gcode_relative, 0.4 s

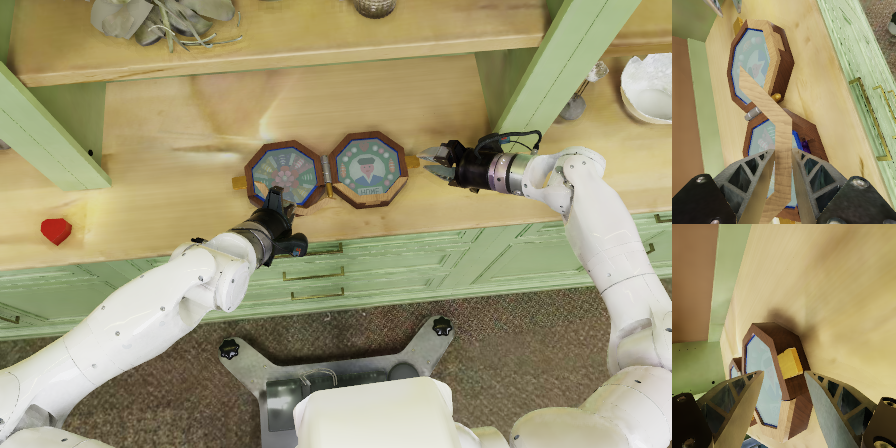R 553 -199 254, 48 69 -55, -31 -45 -84, 38. L 465 80 299, 58 -40 -71, -67 27 -70, 13. Camera 89 35 1233, 34 -4 -94, -11 -99 0

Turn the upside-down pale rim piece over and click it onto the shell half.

T1 G91 G1 X0.1 Y-0.1 Z0.0 A-0.1 B0.0 C0.0 S37.2
T2 G91 G1 X13.2 Y7.3 Z-16.0 A2.7 B21.8 C10.9 S0.0
